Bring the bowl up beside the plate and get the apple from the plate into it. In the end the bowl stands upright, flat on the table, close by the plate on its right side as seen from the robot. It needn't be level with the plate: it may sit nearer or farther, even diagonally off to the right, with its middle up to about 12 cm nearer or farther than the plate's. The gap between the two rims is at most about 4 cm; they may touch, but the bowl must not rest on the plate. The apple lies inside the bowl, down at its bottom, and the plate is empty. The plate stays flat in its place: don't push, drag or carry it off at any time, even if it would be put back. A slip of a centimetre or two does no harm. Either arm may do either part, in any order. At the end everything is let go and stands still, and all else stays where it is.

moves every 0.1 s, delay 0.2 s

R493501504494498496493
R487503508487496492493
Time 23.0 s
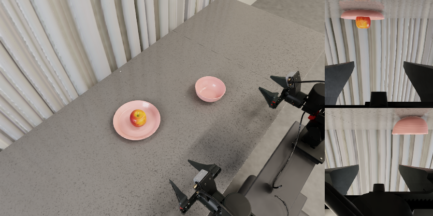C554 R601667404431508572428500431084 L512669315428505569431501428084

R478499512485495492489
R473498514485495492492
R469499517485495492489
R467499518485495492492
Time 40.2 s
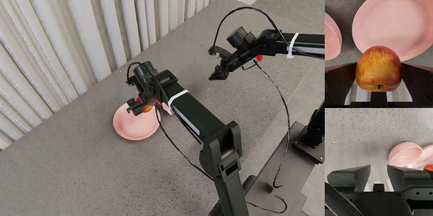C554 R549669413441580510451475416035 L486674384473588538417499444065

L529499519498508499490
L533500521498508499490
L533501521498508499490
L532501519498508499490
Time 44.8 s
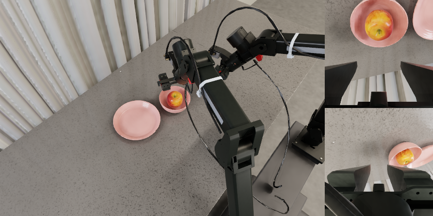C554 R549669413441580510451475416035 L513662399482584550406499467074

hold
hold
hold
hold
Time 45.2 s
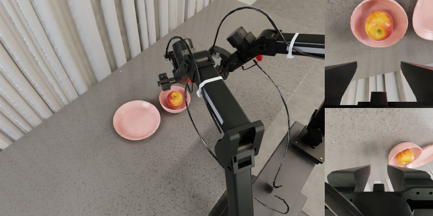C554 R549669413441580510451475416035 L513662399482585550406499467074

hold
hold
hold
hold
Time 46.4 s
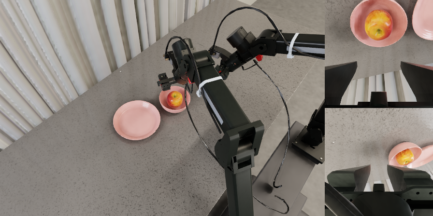C554 R549669413441580510451475416035 L512661399482584550406499466074

done
